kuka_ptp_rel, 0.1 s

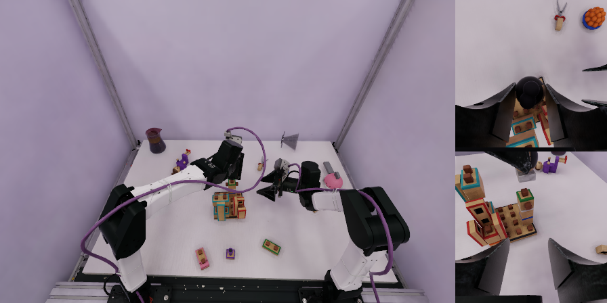R joints 8 100 43 39 -62 -17, 368 -107 129, 30 94 -13, 95 -31 1, 57. L joints -43 102 85 -21 -21 -18, 400 8 187, 78 -25 -57, -28 -96 4, 41. Camera -126 16 825, 70 2 -71, 2 -100 -1

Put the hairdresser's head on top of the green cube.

R: GRIP(57.4)
L: PTP_REL {A1 -0.35, A2 0.25, A3 -0.09, A4 0.19, A5 -0.48, A6 -0.34}
L: GRIP(0.0)
